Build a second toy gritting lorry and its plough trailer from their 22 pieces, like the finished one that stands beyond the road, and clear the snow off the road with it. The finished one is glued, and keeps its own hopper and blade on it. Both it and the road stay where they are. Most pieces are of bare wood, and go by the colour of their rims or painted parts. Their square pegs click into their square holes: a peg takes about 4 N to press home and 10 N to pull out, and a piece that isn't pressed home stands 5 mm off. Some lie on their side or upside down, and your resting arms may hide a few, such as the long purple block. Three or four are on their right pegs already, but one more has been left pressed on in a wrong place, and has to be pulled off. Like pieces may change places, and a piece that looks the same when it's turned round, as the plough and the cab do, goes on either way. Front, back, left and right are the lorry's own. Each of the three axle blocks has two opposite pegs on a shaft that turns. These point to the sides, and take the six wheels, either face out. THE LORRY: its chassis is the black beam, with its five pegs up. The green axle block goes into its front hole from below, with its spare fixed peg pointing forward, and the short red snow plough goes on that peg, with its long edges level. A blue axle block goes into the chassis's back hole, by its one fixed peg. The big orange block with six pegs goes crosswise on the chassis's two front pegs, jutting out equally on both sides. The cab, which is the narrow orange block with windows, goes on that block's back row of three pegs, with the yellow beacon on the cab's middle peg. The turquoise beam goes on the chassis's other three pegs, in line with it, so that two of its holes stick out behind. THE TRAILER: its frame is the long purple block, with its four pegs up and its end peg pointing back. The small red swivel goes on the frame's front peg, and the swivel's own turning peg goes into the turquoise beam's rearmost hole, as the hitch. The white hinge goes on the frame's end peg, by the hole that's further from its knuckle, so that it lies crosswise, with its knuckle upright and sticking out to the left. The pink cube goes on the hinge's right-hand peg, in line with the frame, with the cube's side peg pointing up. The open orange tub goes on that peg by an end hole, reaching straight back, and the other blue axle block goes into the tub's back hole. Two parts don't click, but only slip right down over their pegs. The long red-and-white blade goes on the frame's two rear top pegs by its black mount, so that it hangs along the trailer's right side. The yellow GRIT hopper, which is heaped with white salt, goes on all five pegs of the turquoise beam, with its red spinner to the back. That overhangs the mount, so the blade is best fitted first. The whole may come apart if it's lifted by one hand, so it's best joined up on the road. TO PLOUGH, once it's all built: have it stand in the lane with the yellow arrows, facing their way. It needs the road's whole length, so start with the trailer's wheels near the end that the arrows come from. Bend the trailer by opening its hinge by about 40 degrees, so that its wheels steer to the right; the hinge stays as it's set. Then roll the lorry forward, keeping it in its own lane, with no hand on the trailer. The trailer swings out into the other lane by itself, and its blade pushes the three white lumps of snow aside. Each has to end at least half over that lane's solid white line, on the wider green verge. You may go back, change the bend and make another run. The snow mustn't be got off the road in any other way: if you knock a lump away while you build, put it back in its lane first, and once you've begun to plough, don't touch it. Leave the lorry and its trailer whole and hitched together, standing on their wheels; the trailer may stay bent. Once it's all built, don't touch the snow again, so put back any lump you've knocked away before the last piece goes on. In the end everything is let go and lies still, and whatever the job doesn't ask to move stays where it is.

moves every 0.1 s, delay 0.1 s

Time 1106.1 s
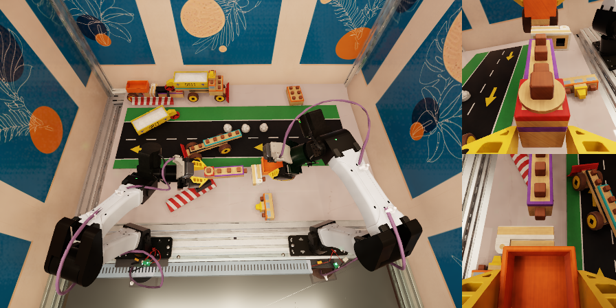C560 R530677343431572509494482598052 L482690342597521509505519402031

L506501502
L507501503
L505502503
L503503504
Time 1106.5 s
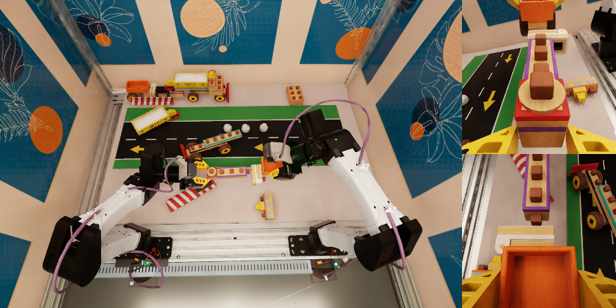C560 R530677343431572509494482598052 L484689341598520508504520402031

L501504504
L500505504
L500505503
L500505503
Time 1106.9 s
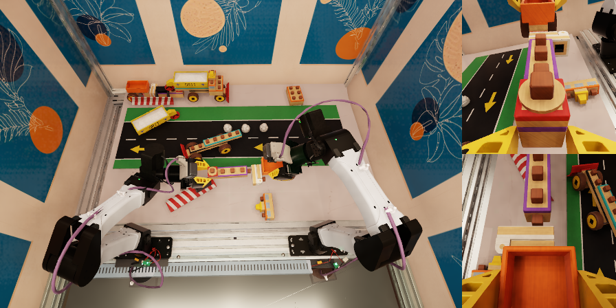C560 R530677343431572509494482598052 L484689342597520509505520402031

L500505503
L500505503
L500505503
L500505503
L500503502
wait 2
